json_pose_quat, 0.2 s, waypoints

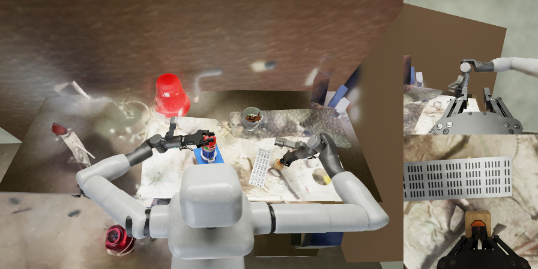R 344 -411 60, 13 31 -94, 91 -41 -1, 5. L 348 -24 334, -8 -94 33, -97 14 17, 27. Camera -124 25 1135, 52 -1 -86, -3 -100 -1
{"right": {"position": [0.344, -0.411, 0.060], "rotation": [0.095, -0.828, -0.534, -0.143], "gripper": 0.005}, "left": {"position": [0.348, -0.024, 0.334], "rotation": [0.649, 0.428, -0.387, 0.496], "gripper": 0.027}}

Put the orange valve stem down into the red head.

{"right": {"position": [0.344, -0.411, 0.078], "rotation": [0.095, -0.828, -0.534, -0.144], "gripper": 0.000}, "left": {"gripper": 0.026}}
